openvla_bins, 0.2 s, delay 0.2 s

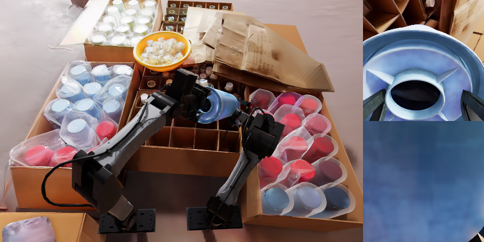R 237 -68 926, -67 -64 38, 51 -77 -39, 91. L 83 -67 718, 58 -8 81, 34 -88 -33, 79. Camera 1127, 1 -56 -83

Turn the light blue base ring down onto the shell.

121 129 129 124 123 126 130 99 132 116 129 128 128 207
